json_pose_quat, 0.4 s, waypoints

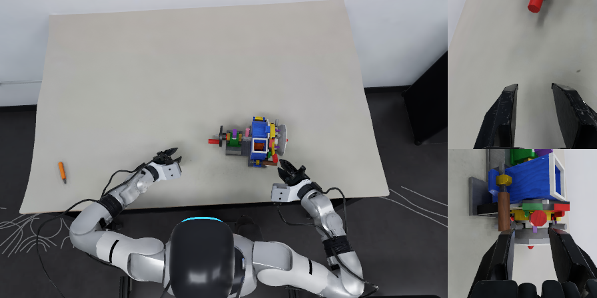R 263 -203 132, 77 44 -46, 53 -6 85, 29. L 330 115 60, 67 -56 -48, -70 -27 -66, 29. Camera -10 -36 1051, 34 0 -94, -1 -100 -1
{"right": {"position": [0.263, -0.203, 0.132], "rotation": [0.186, 0.539, 0.661, 0.487], "gripper": 0.029}, "left": {"position": [0.330, 0.115, 0.060], "rotation": [0.041, -0.614, 0.603, -0.508], "gripper": 0.029}}

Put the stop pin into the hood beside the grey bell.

{"right": {"position": [0.245, -0.193, 0.150], "rotation": [0.157, 0.524, 0.662, 0.512], "gripper": 0.030}, "left": {"position": [0.303, 0.210, 0.063], "rotation": [0.066, -0.731, 0.395, -0.553], "gripper": 0.030}}
